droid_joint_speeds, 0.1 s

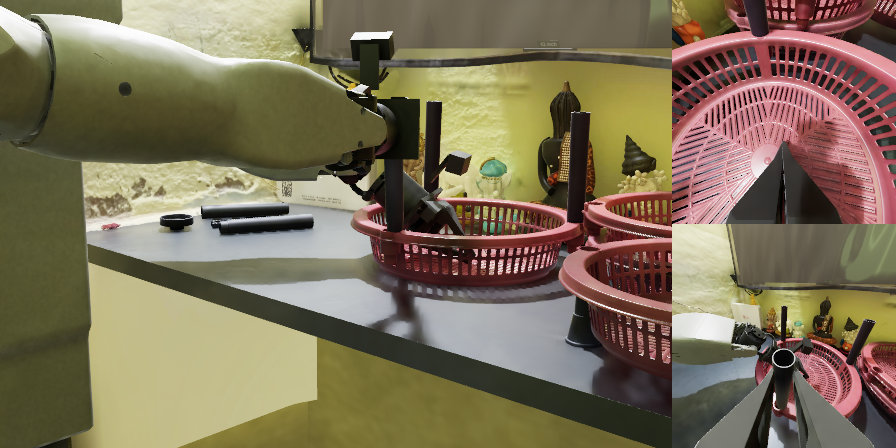R joints 40 -18 -12 119 -18 7 30, 380 -269 201, 88 47 -7, 47 -88 2, 21. L joints 20 0 -48 -65 -1 24 24, 544 -266 21, 31 -72 -62, -92 -39 -1, 0. Camera -417 -956 293, 70 68 -19, 70 -72 0

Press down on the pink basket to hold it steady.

[0.01, -0.01, -0.02, -0.03, -0.02, 0.03, 0.01, 1.00, 0.01, -0.01, 0.00, 0.01, 0.00, 0.00, 0.00, 1.00]
